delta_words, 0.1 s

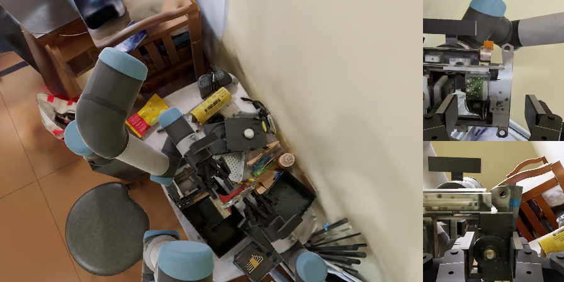R 118 1069 34, -60 0 80, 69 50 52, 28. L 35 1030 45, 59 -2 -81, -69 -54 -49, 55. Camera 1318, 0 98 19, 100 0 0

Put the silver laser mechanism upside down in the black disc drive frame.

R close 28 L right 1 down 1 tipaway 0 open 1
